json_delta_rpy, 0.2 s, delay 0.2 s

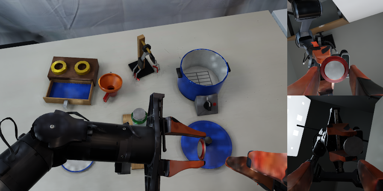R 70 -138 359, 46 89 7, 21 -3 -98, 54. L 111 -73 340, -18 -95 -28, 92 -26 29, 35. Camera -9 39 743, 50 -11 -86, -21 -98 0

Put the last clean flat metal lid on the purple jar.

{"left": {"position": {"x": -4.0, "y": -3.1, "z": 2.7}, "rotation": {"roll": -0.4, "pitch": 1.1, "yaw": -0.4}, "grip": 0.24}}
